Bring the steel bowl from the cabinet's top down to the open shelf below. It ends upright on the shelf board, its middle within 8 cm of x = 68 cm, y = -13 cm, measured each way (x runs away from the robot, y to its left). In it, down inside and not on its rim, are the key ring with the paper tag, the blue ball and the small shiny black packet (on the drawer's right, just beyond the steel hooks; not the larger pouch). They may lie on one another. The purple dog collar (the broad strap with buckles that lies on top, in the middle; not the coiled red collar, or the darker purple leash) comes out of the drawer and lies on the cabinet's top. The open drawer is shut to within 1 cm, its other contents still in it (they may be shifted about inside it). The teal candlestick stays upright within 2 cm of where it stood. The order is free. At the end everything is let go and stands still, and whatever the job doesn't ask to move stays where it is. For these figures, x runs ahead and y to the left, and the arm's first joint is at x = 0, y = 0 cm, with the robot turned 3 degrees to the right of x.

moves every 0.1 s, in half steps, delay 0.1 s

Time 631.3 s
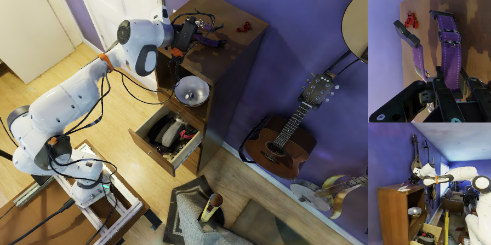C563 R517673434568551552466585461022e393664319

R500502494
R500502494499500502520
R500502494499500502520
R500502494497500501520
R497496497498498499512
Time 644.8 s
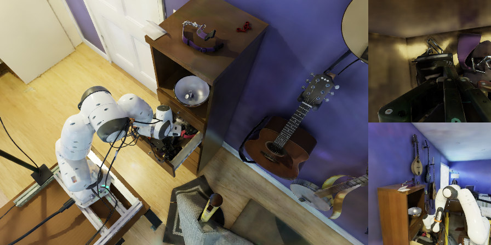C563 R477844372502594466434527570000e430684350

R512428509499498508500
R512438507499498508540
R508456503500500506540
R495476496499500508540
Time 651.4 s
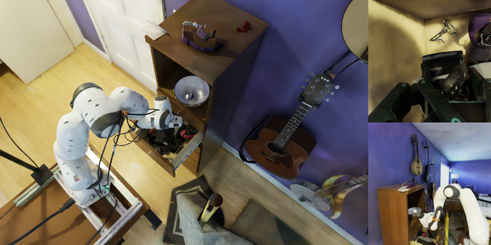C563 R484828377518590461433540563052e422678351

R466356488496460492490
R472348490495450490490
R475340493497444486490
R477342492497442484490
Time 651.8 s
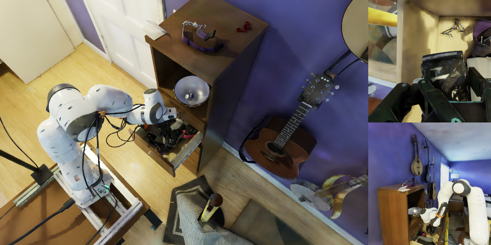C563 R483813379527590465425542551052e408670343

R478350490497442484490
R479364492498442482490
R482374498498442482490
R483384500500440483490
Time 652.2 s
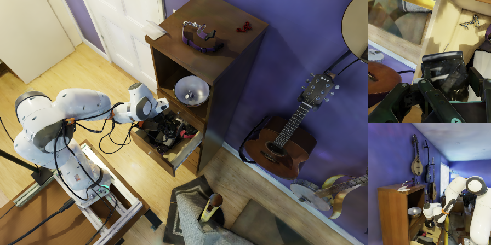C563 R483792381542587474418549530052e390664331

R487388502500440483490
R489388500500440483490
R489388500498442482490
R489388502498442482490
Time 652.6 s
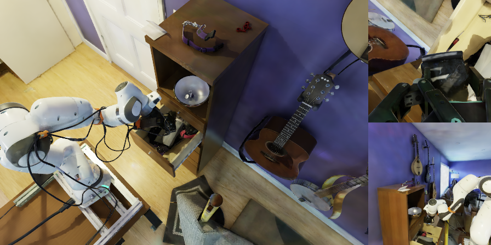C563 R483777383554583489417555507052e376664320

R488390504498442482490
R489392507500440483490
R491392507501440481490
R504400523500442483490
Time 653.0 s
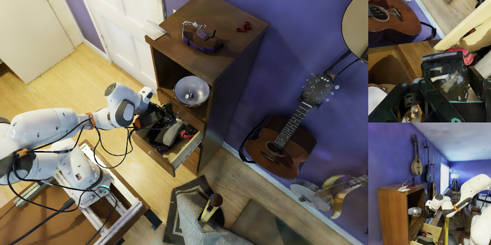C563 R483759386562578507424563482052e366667308

R517408536500444483490
R534434553499454485490
R551454563498462489490
R565468573497470490490
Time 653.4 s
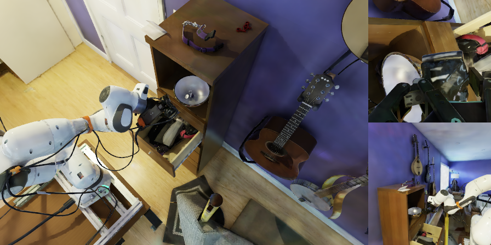C563 R485749390564573522434568468052e364669301

R557484559496478494490
R567496563495484496490
R572502566495486496490
R580502574496486494490
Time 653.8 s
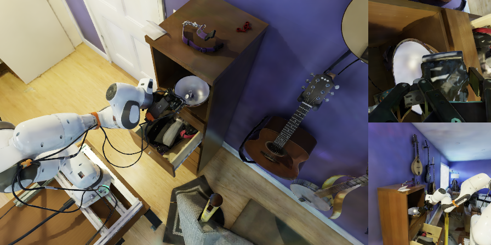C563 R492746398564571529439570462052e372666306

R570502564496488494490
R573502567496488494490
R577502570496488494490
R581500576498488495490
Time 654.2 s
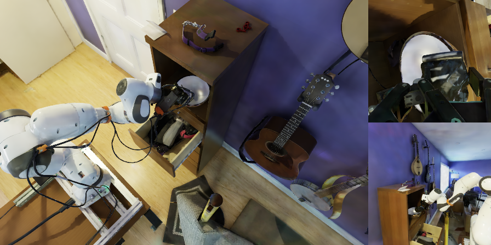C563 R501747408563571531442570459052e383664317

R570500564498490495490
R572508565497490497490
R573514569496490499490
R574516572496490501490
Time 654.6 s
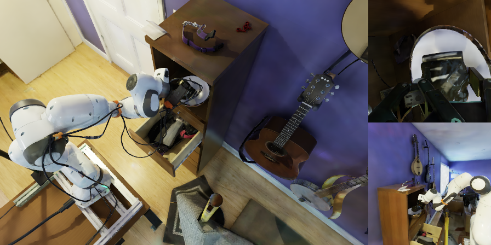C563 R509748415563570533444571457052e391664325

R572532571493490502490
R568544565490492503490
R551538548492494504490
R543542539492494504490
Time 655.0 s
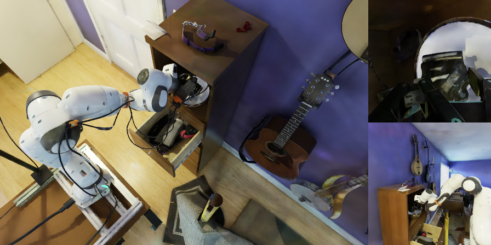C563 R516752424561573532444568453052e399665334

R536540530492496504490
R529538525492496505490
R523530523492498504490
R520528520492498504490
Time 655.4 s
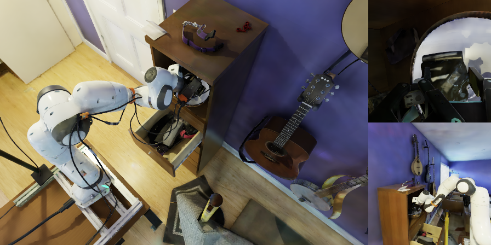C563 R520758427559575531443565450052e404668341

R515534516492498505490
R514538514491498507490
R513542511491498507490
R512544509489498507490
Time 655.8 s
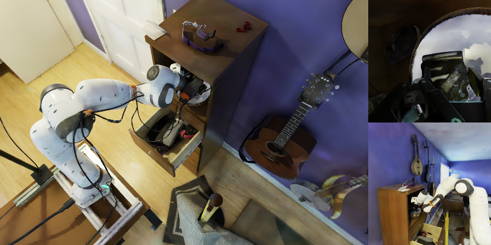C563 R522759430558576531443564449052e405669343

R513548505489500507490
R515540505492500505490
R512538502492500505490
R511538500494500506490
